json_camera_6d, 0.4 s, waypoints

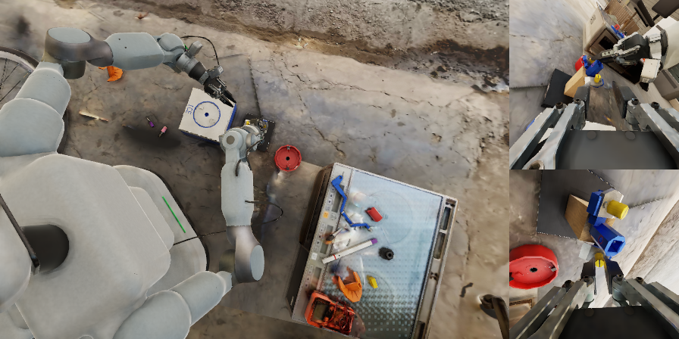R 37 -173 1121, 32 -32 89, -14 -95 -29, 12. L -86 -259 1085, 74 63 23, -29 62 -73, 32. Camera 1253, 0 -11 -99
{"right": {"position": [0.037, -0.173, 1.121], "rotation": [-0.938, 0.028, 0.346, -0.137, -0.946, -0.294], "gripper": 0.012}, "left": {"position": [-0.086, -0.259, 1.085], "rotation": [0.602, -0.472, -0.644, -0.293, 0.620, -0.728], "gripper": 0.032}}

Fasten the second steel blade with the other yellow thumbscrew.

{"right": {"position": [0.040, -0.173, 1.121], "rotation": [-0.919, -0.346, 0.188, 0.271, -0.902, -0.335], "gripper": 0.000}, "left": {"position": [-0.086, -0.259, 1.085], "rotation": [0.602, -0.472, -0.644, -0.293, 0.620, -0.728], "gripper": 0.031}}
